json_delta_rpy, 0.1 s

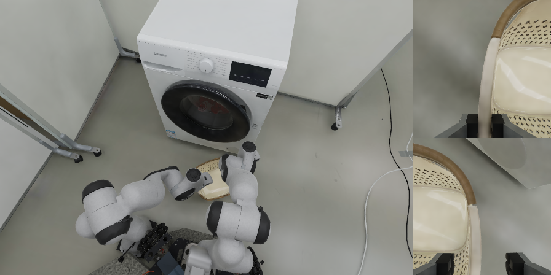R 493 -252 183, -2 -1 -100, 61 -79 0, 47. L 296 -26 168, 2 0 -100, 63 -78 2, 11. Camera 12 -168 1444, 44 12 -89, 27 -96 0

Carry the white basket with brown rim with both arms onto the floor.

{"right": {"position": {"x": 0.3, "y": 0.0, "z": -3.2}, "grip": 0.61}, "left": {"grip": 0.06}}
